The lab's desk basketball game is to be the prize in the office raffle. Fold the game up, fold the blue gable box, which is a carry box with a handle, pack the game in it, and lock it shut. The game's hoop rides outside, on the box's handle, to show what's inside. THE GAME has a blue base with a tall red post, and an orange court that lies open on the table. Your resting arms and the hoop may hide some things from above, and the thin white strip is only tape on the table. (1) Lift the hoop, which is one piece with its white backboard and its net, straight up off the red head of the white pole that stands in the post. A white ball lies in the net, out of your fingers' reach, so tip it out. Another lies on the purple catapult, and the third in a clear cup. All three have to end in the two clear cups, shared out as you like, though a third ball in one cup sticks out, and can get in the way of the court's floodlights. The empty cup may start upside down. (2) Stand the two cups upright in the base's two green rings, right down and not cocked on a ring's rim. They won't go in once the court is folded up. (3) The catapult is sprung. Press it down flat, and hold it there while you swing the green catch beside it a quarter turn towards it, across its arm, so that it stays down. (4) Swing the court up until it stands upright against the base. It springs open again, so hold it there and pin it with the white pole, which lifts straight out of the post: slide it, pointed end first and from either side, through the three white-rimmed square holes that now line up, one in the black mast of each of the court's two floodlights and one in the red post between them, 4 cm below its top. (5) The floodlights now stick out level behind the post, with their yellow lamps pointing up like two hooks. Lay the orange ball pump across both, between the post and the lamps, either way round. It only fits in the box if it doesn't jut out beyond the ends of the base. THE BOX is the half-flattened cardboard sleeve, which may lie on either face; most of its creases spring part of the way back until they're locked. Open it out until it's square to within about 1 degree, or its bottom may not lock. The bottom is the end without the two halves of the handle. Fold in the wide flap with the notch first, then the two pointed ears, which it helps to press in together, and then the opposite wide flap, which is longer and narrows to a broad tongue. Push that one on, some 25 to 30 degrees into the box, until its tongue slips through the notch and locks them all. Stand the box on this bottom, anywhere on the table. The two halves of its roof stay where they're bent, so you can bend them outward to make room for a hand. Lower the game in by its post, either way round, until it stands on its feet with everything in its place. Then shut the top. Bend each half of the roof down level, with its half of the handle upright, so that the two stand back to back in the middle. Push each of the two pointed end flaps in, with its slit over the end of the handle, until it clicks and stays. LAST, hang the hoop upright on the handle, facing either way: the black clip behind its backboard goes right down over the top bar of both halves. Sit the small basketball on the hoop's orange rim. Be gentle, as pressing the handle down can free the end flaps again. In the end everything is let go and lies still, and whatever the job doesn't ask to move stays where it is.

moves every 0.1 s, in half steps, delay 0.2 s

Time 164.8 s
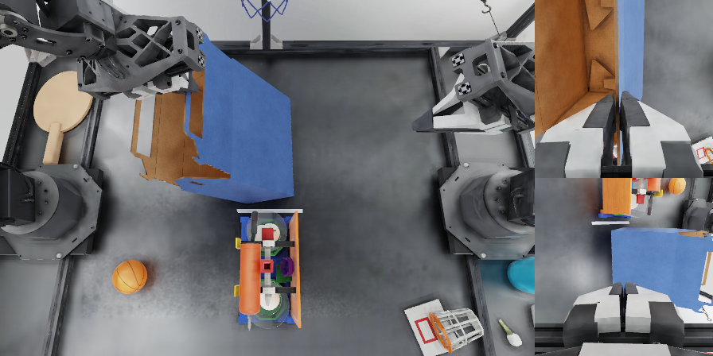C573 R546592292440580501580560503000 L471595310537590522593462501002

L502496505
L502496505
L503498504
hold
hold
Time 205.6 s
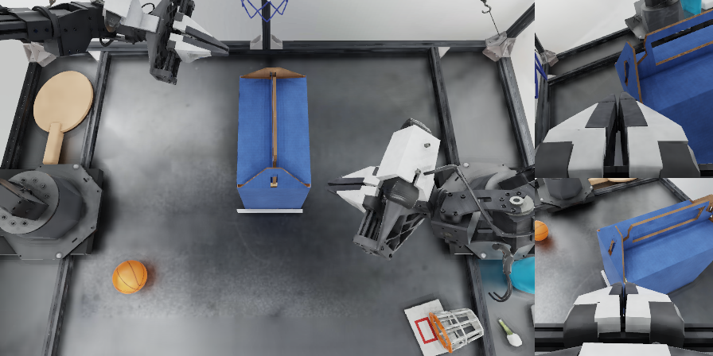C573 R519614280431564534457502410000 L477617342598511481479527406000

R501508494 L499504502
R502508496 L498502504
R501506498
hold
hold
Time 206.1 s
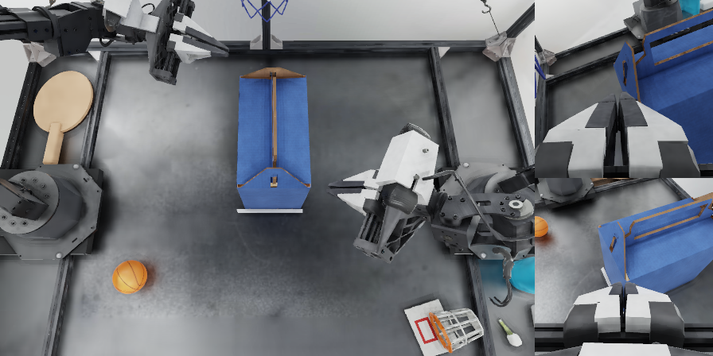C573 R520615279432565534458503409000 L477617342598511481478526406000

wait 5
R522514477500496487514 L482514464486520520514
R546528456500494473512 L463528431471540541512
R550526449498492472521 L456526421473544547516
R540518455496494476513 L458518426482540545508
R543516454497492474510 L457518423488538547510
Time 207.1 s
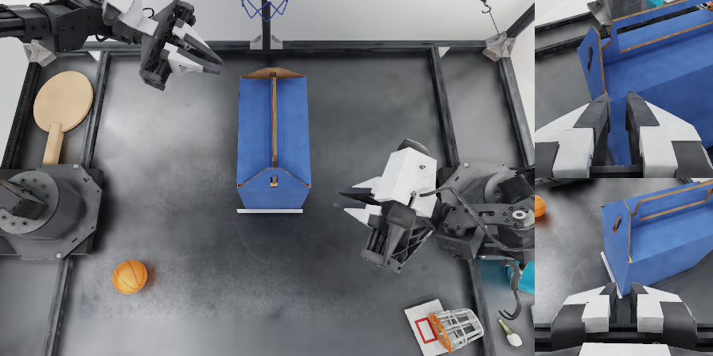C573 R526620273440573532462509408017 L472622334589525462460504409014

R550520444495490469500 L457520419489538550506
R549520441495488469511 L463518426497534543516
R543518448495490473509 L469516436500528536513
R535512457495492478517 L466516432505526540513
R530510461496492480513 L461520425507526546507
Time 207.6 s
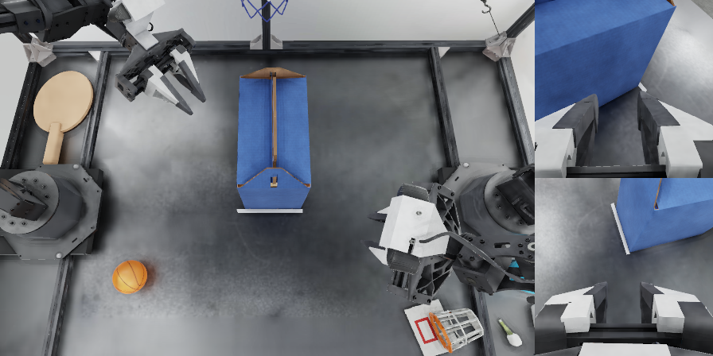C573 R538627262459587527474517405038 L462627318561550439443474422036

R535512455496490476513 L458524417512526548510
R543518448496488471507 L455528415515524547507
R548520443495484469510 L459526424517518537517
R548520443493484468507 L466522439517514528514
R541516449494486472516 L463526435522512528513
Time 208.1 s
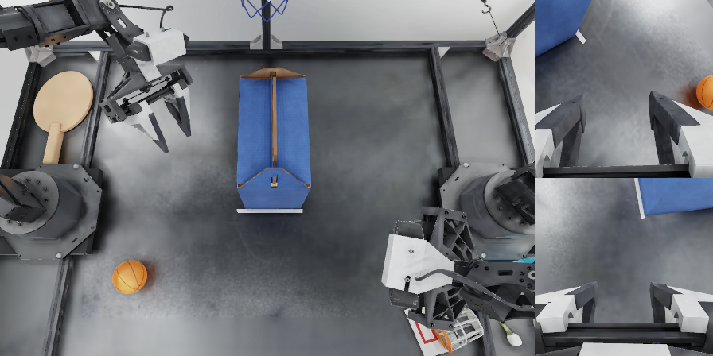C573 R547633254475594523486520403057 L454631303532569436443460428053

R533512456494490477513 L458532426526512533507
R534512454494488475515 L455532420531512528510
R539514452494486472509 L453534419532512525507
R554522440493480463505 L455534424531508518512
R564528429490476457500 L457532428531506513510
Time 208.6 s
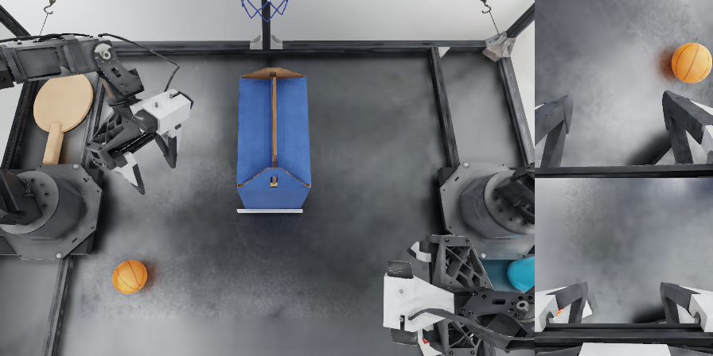C573 R557638245494598520501520402080 L446636287511585449449461423071

R570532421488474452500 L451538418538506505506
R573530420488474452500 L446544406542504501500
R574530418486474451500 L442546396540504491500
R574530418486472451500 L440546395537506485500
R548516443489482468500 L445544399532506476500
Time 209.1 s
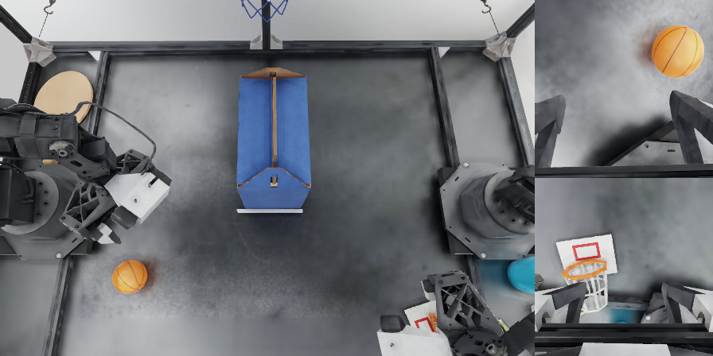C573 R574648228530594516530507405080 L433644265507597477453483413080

R521500470494494486500 L448544401528506471500
R503492486495500497500 L470530439515508478500
R498490490 L489516472508512488500
R497492492 L506506501504504495500
R497490492 L505506503
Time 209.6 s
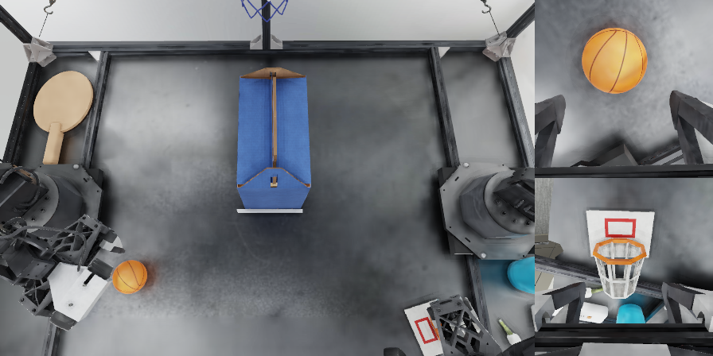C573 R579650224539591516536501407080 L424650249519597489452500412080

R496492494 L504506500
R497494496 L504506500
R496496498 L503504499
R498496499
hold
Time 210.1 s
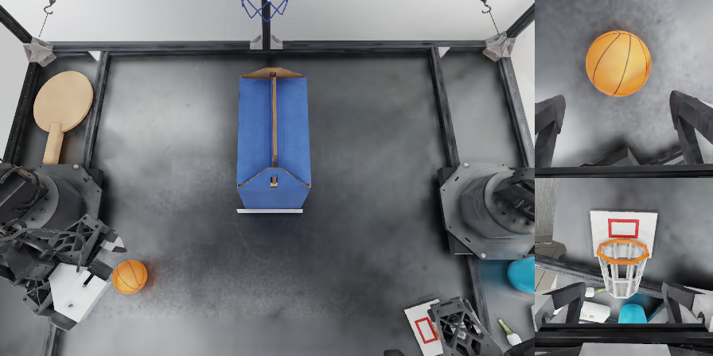C573 R579649223539591515536500407080 L424651250520597490451501413080

hold
hold
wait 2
R512526503 L505530498
R522556506 L512558493
R528564511 L512566495
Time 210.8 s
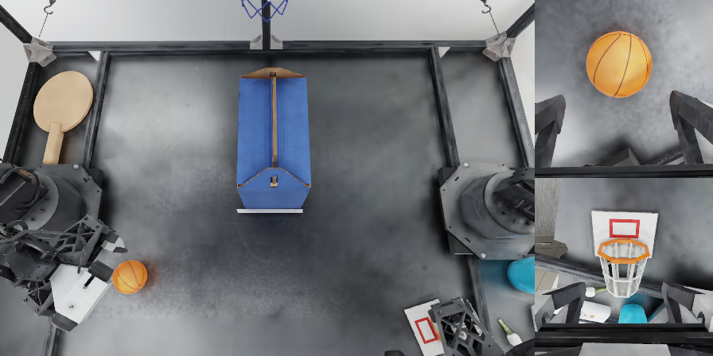C573 R578649222538592514536499407080 L425652249520597490451501413080

R532562511 L511558496
R529548510504498495500 L507542499
R524538510504498495500 L506530501
R522530511504498495500 L505520504
R520524510504498495500 L503514504
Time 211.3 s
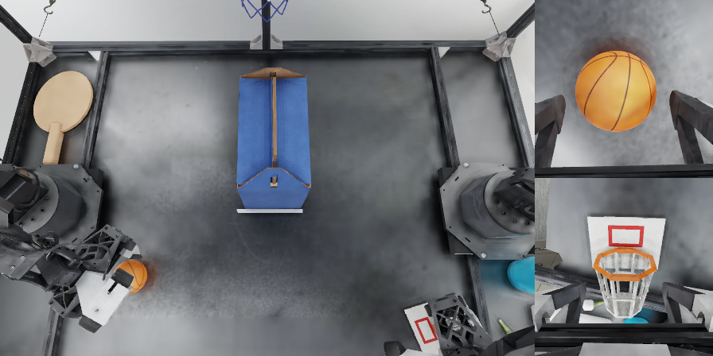C573 R582659223537592512534498406080 L427664247520597490450501414080

R518520509504498495500 L502512505
R518520509504496495500 L502510505
R516516508504496495500 L499506506
R516514508506496496500 L499504506
R516512508505498498462 L499502506500498500468
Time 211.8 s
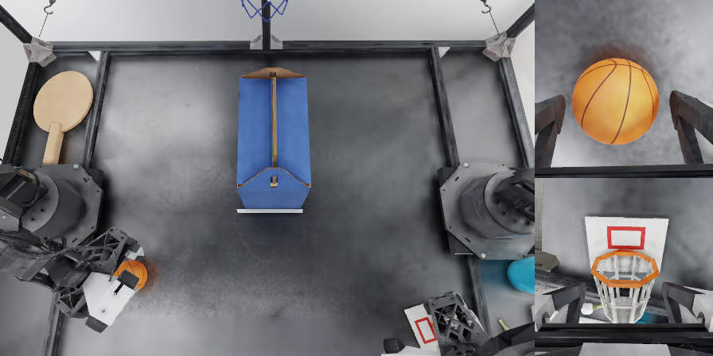C573 R582661223538592512534498406080 L428666247520597490450501414080

R513512509505498498462 L499502506500498500468
R513510509505498498475 L499502506500498500480
R512510508504498497487 L500500504500498500486
R510508507504500497487 L501500503500498500486
R510508507504500497487 L498500504500498500486
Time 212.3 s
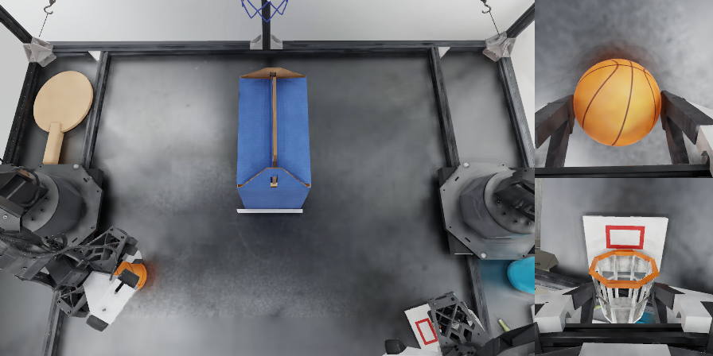C573 R583661223537592512535498406056 L428666247520597490450501413063

R510510507
R510508507
R510508507
R510510507
R510510507
R508508506
R510508507
R510508507
R508508506
R510508507
R510510507
R508508506
R510508507
R510480507 L503472499
R510448507 L503444499
R502408510488500514490 L510426498
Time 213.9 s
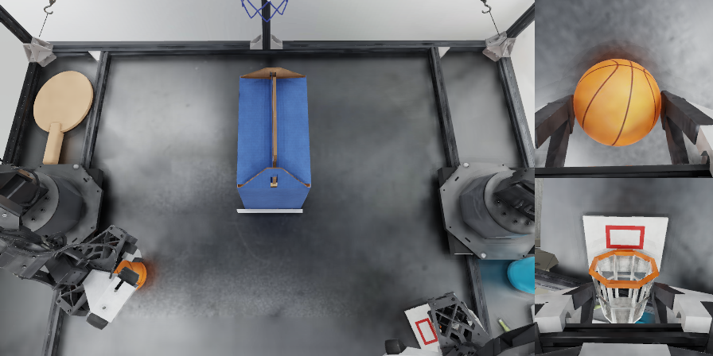C573 R584660224539591514535499407056 L427664248520598491451502413063

R485378508473502536490 L516422499498498495490
R474372516457504557490 L532426511494492490490
R474380530450504567490 L547432523494488486490
R465392534446506574490 L561430534491482482490
R460404541447510576490 L566424539490480480490
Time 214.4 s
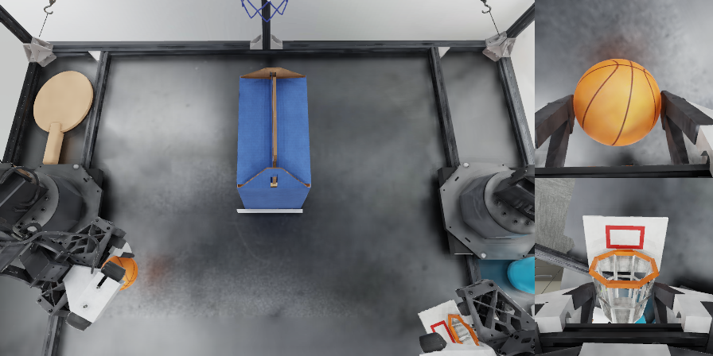C573 R581636228511599492537488408056 L430651251524597490454502411063

R448416552450516578490 L570422543490478480490
R437424560452522579490 L571420542491478478490
R422436578461532579490 L572420544493478479490
R413442591468540580490 L573418542494480477490
R402456608483548572490 L572418544494478477490
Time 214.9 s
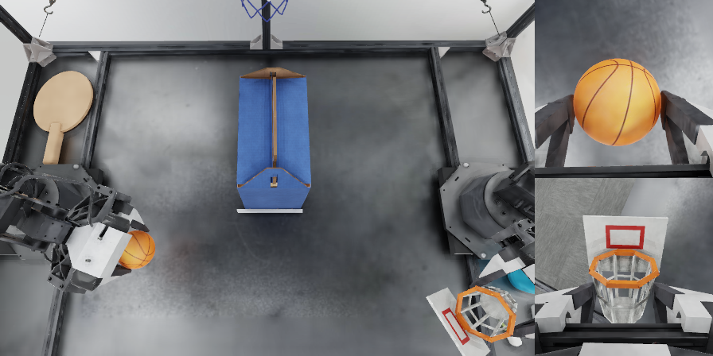C573 R569615242446573458536475410056 L444635262540591490471502404063

R395466618492552565490 L572418544494478477490
R392480625507554550490 L572418544494480475490
R391488627515554538490 L574416545496480476490
R392500625521548526490 L573418547496478476490
R394508622523540516490 L573416547499478475490
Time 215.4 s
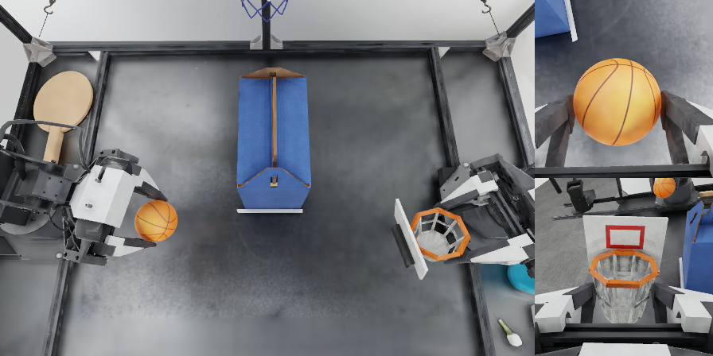C573 R550608266410541482511483402056 L456621271554584494486502401063

R394512624522532511490 L574416550499478475490
R395510622520524510490 L574416550500478473490
R405494607516514512490 L573416551502478474490
R426494577511500510490 L550438534503486481490
R420494581513490511490 L550438534503486481490
